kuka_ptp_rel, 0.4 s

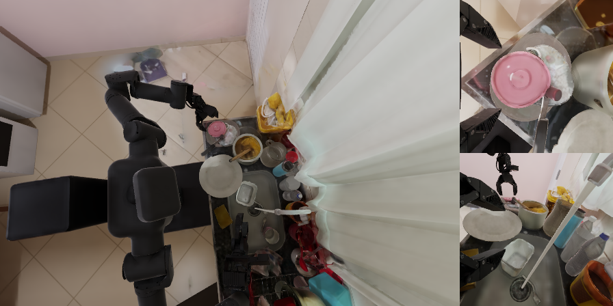R joints 7 -67 -11 -122 -138 60 -24, 347 -158 304, 25 77 -59, 23 -64 -74, 75. L joints 64 52 46 -136 22 46 -46, 240 392 134, 29 -34 -90, -70 -71 4, 108. Camera 297 -35 1223, 3 21 -98, 99 -12 0

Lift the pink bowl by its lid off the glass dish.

R: GRIP(74.6)
L: PTP_REL {A1 -2.37, A2 1.64, A3 -4.49, A4 1.62, A5 0.44, A6 -0.30, A7 2.89}
